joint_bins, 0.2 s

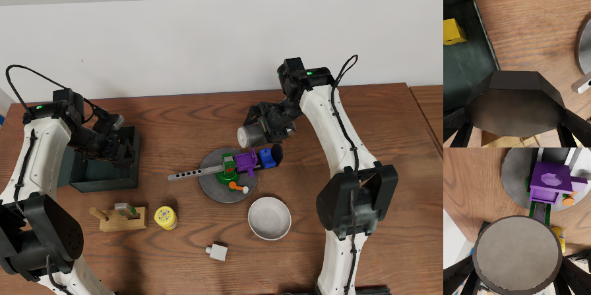R joints 6 124 121 -81 -35 82, 427 -107 205, 3 57 -82, -96 -22 -19, 62. L joints 11 116 104 -73 20 24, 412 269 161, 14 -32 -94, -27 -92 27, 76. Camera 55 -3 819, 48 -3 -88, -6 -100 -1

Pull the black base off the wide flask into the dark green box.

120 132 130 116 139 126 139 129 140 147 115 111 135 181
